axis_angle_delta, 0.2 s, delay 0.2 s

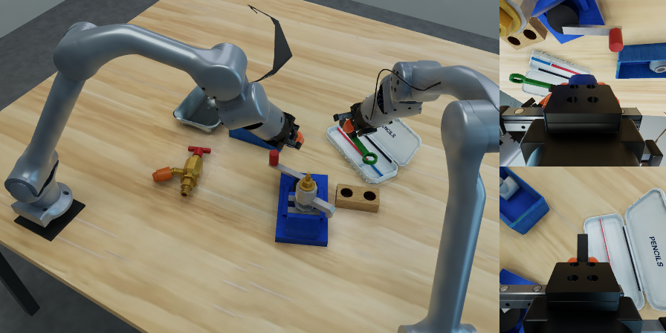R 444 -128 121, 40 40 -83, 69 -72 -2, 14. L 301 -39 172, 62 -15 -77, 14 99 -8, 34. Camera -380 -279 863, 61 30 -74, 45 -89 0

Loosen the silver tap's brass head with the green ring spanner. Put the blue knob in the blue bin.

right position: -8.7 3.4 6.2; rotation: -0.08 -0.09 -0.99 13.0; gripper: 0.0
left position: 8.3 7.3 -4.4; rotation: -0.11 0.99 0.12 20.9; gripper: 0.0
